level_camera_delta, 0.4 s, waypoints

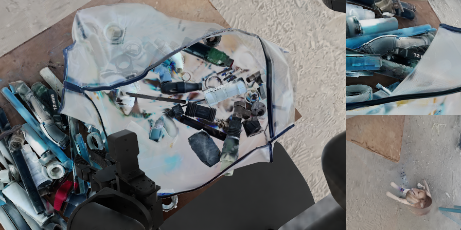R 321 729 442, -62 58 53, 66 2 75, 105. L -193 905 85, -60 67 43, 80 47 38, 26. Camera 970, 0 98 20, 100 0 0

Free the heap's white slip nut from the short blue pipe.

L500498500500500500511
